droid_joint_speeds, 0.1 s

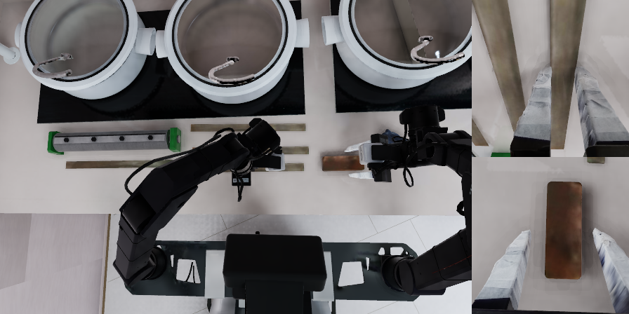R joints 3 104 -51 29 45 -88, 261 -200 51, -2 71 -70, 100 2 0, 59. L joints -48 122 -83 46 5 41, 250 71 13, 1 -1 -100, -100 -2 -1, 21. Camera 149 -2 851, 15 11 -98, 2 -99 -11

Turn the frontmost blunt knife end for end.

[0.00, 0.00, 0.00, 0.00, 0.00, 0.00, 0.40, -0.02, -0.06, -0.28, 0.40, 0.00, -0.02, 1.00]
